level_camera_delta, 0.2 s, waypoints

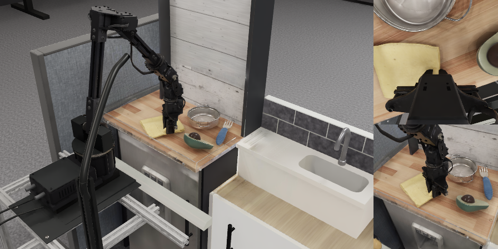R -50 636 1025, -4 100 -4, 38 -2 -93, 9. Camera 657, 0 52 85, 100 0 0

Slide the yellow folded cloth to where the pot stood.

R509494492502507498491
